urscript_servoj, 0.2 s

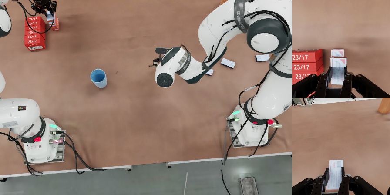R joints 33 23 28 -136 -87 129 147, 345 -142 57, 69 -14 -71, -20 -98 0, 32. L joints -2 32 -2 -101 2 131 -7, 658 501 106, -1 0 -100, 4 -100 0, 32. Camera -277 4 1184, 34 -2 -94, -8 -100 -1
servoj([0.5735, 0.3949, 0.4964, -2.3712, -1.5258, 2.2459, 2.5613]) # right
rq_move(164) # right
servoj([-0.0325, 0.5506, -0.0306, -1.7583, 0.0422, 2.2867, -0.1146]) # left
rq_move(164) # left

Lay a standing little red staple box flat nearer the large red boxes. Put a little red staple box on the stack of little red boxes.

servoj([0.5961, 0.4843, 0.4841, -2.3065, -1.5539, 2.2050, 2.5863]) # right
rq_move(254) # right
servoj([-0.0235, 0.5822, -0.0305, -1.7422, 0.0360, 2.3106, -0.1036]) # left
rq_move(254) # left
